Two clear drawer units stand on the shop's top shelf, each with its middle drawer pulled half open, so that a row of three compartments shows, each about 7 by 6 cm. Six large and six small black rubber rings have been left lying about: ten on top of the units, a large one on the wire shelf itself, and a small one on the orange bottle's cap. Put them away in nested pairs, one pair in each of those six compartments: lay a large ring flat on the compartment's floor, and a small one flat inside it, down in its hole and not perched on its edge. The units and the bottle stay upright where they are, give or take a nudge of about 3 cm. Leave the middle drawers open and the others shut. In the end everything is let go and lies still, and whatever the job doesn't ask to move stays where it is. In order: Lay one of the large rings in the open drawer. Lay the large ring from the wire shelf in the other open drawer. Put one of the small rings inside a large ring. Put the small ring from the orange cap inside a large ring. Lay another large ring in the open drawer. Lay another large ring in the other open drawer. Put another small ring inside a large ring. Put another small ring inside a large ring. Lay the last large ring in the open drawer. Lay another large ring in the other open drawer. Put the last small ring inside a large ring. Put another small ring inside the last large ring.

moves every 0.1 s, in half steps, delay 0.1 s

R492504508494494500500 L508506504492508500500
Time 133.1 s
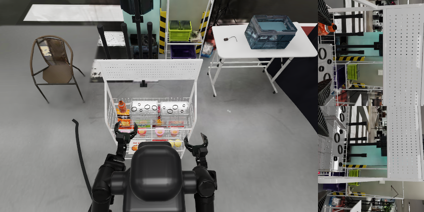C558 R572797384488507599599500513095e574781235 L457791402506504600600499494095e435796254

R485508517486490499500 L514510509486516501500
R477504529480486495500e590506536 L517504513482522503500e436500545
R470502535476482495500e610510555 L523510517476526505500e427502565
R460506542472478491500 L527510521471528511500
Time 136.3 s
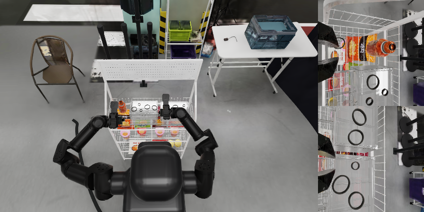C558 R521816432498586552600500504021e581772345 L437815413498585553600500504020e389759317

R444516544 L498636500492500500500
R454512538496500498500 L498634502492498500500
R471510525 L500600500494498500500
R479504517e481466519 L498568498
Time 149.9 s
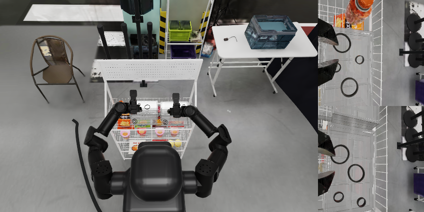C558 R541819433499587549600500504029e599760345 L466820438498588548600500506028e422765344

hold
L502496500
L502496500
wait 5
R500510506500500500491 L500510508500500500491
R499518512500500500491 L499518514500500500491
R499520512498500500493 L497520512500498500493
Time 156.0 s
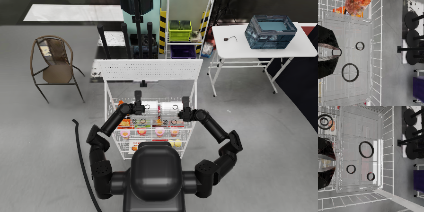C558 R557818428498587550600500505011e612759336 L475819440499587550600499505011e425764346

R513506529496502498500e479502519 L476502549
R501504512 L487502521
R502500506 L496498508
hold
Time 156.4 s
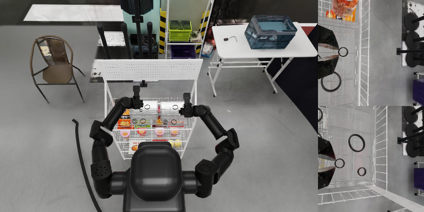C558 R560819434499588548600499504011e608758340 L471820448497587549600500506011e430758351

hold
L502496500
L502496500
hold
hold
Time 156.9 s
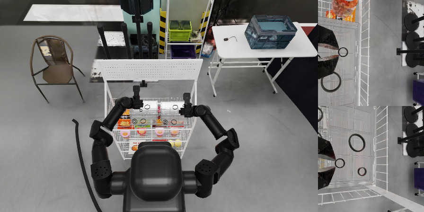C558 R560819433499588548600499504011e608758340 L471820448497587549600500506011e430757351

hold
R500510506500500500523 L500508508500500500523
R499518512500500500523 L497516514498500500523
R499520514500500500518 L497520512498500500518
R499514512500500500508 L496518510500500500507
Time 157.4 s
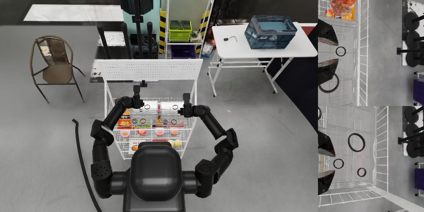C558 R560821435499588548600499504029e607758340 L471822450498587548600500505029e432757352

R502512510 L498516508
R502510510 L500514508
R502512508 L500512510
R500512508 L498512510
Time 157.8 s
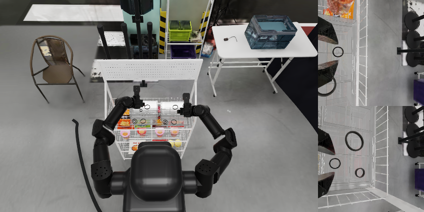C558 R560824437498588548600499504034e606759341 L471825452498587549600500505033e433756352

R500508506 L498508506
R500502504 L498504502
R500498504
hold
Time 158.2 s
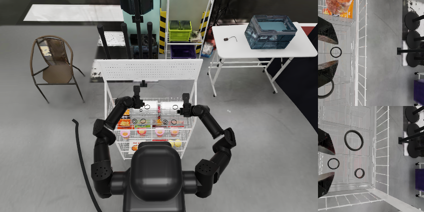C558 R560826438498588548600499504034e605759342 L471826453498587549600500505033e435755353

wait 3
R500500500500500500479 L500500500500500500480
R500500500500500500479 L500500500500500500480
R500498500500500500484 L500500500500500500484
R500498500500500500492 L500498500500500500491
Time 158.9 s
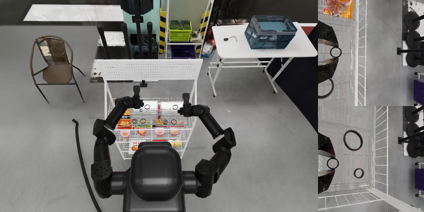C558 R560825438499588548600499504022e605759342 L471826453498587549600500505022e434755353

R500482494500500500492 L502480492500500500492
R500466490500500500492 L503460486500500500492
R487458467 L512458451
R474458445504500500490 L520468415
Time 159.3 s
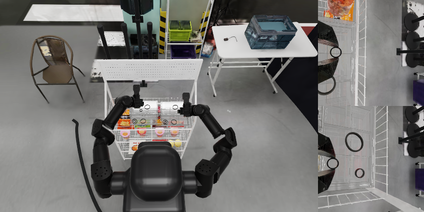C558 R559821436499588548600499504022e606759341 L471821450497587549600500506022e431757351

R457482424506498502490 L533486387504502498490
R452500418 L539490380506502498490
R449536438504498500490 L539510390504504498490
R450556466 L534520413506504498490e466538452
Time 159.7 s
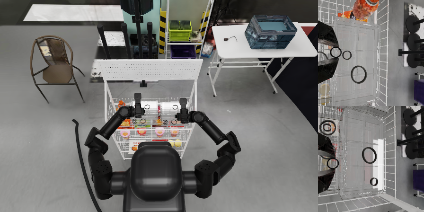C558 R552819423499586551600499503022e611763335 L475818429496586550600500507022e421769341

R459574484502498500490 L524554455e481526467
R470574497502498502490 L519582485504502500490
R488564501 L512584499
R498552502 L504572500
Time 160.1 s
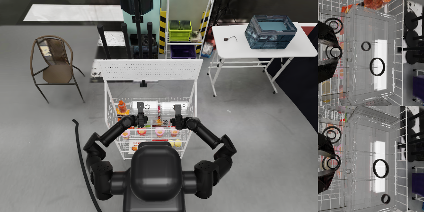C558 R544831421498584554600500505022e607769332 L480829422498584554600499505022e419775334

R500538504e486520493 L500550504
R502532502e488518491 L498540500
R500522498 L500528500
R504514500 L502522498
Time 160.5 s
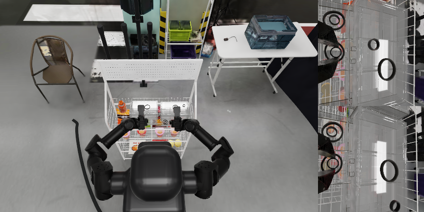C558 R544839421498585553600500505022e605773331 L480838423497584554600499505022e420777333

R500508500 L500512498
L500506496
hold
hold
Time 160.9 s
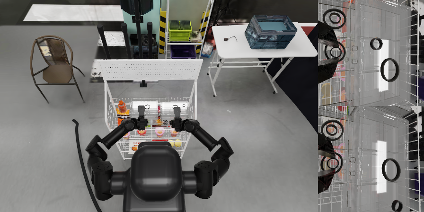C558 R544840421498585553600500504022e605773331 L480840423498584553600499505022e421778333

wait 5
R500496500502500500514 L500496500502500500514
R500494500502500500507 L500494500502500500506
R500470494 L500472496
R502448490 L498452490
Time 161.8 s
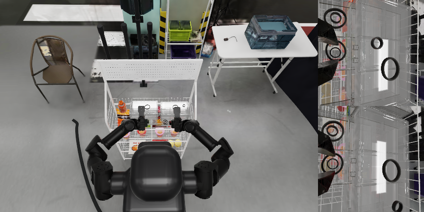C558 R544839421498585553600500504029e605773331 L480839422497584554600500505028e420778333

R498410494500500500500 L504414492498500500500
R496384496498500500500 L506388496
R492402534500500500500 L509404532500500500500
R493436566498500500500 L509438558498502500500
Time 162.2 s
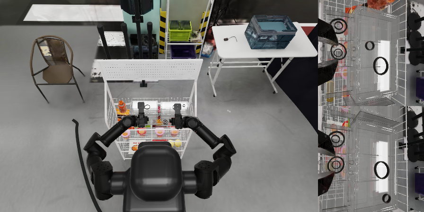C558 R543823419498586551600500504029e606769334 L481824420497586552600500506028e420774336

R492476594 L502476590496500500500
R493496616496500498500 L501498612496498500500
R498506590 L494508588496496502500
R503500562 L491504558496498502500e532452536
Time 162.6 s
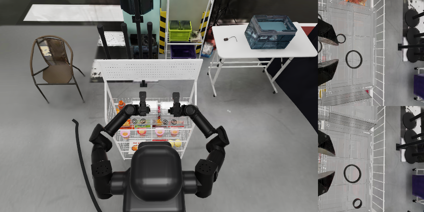C558 R540819439497587549600500505029e595762346 L484819439498587550600499505028e429764347

R505500528 L493502526e513470519
R502498508 L496498510
hold
hold
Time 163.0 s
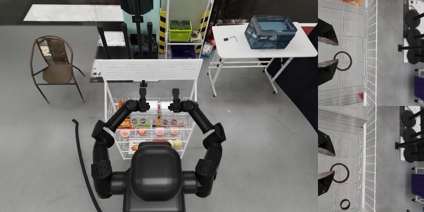C558 R541819443498587549600499505029e591759350 L483820443498587549600500505028e432760350

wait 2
R500510506498500500491 L500508508500500500491
R499518512498500500491 L499516514500500500491
R499518514500500500493 L495518512500498500493
R502514510 L496514510
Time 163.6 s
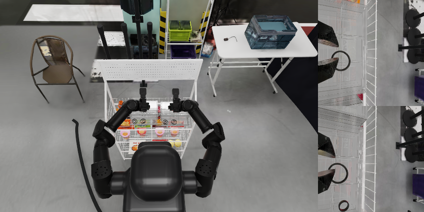C558 R541821444498588548600499505022e590759351 L483822444498587549600500505021e434759351

R500512510 L498514510
R500512510 L500512508
R500512510 L498512508
R500512508 L498512510
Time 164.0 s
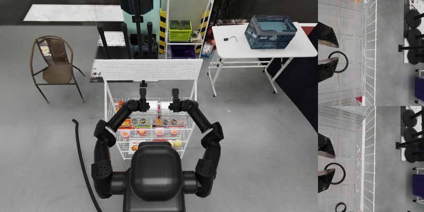C558 R541824446498588548600499505020e588759351 L482825446498587548600499506019e435759351

R498508506 L498508506
hold
Le496490504
Le496490504
